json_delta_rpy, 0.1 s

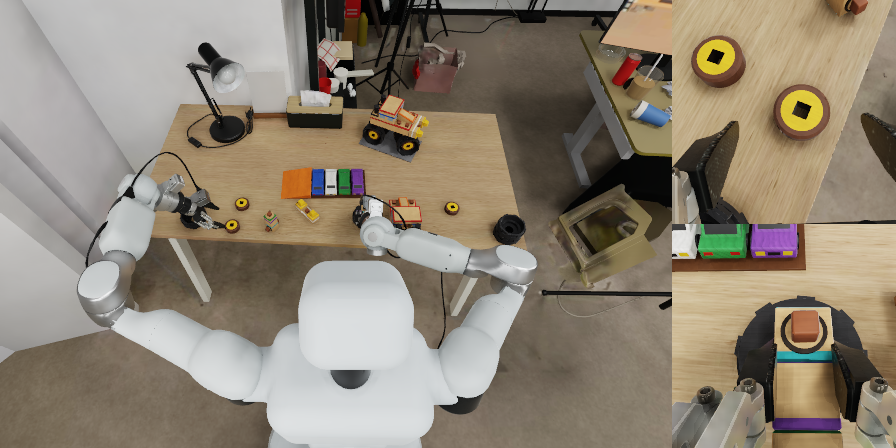R 619 -64 47, 70 3 -71, 3 -100 -1, 31. L 570 433 72, 25 -50 -83, -90 -43 -1, 76. Camera -171 20 1177, 55 2 -84, 2 -100 -1

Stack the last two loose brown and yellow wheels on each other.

{"right": {"grip": 0.18}, "left": {"position": {"x": 0.1, "y": -3.8, "z": -11.6}, "rotation": {"roll": -0.5, "pitch": 0.0, "yaw": 0.7}, "grip": 0.75}}
